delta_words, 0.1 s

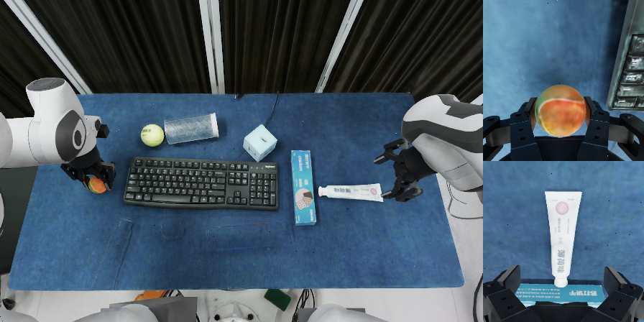R 367 744 261, -34 94 -2, 1 -1 -100, 85. L -395 820 268, -2 94 -34, 100 0 -5, 47. Camera 873, 1 92 38, 100 -1 0

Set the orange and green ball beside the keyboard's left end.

R right 0 L down 17 tipaway 0 close 40
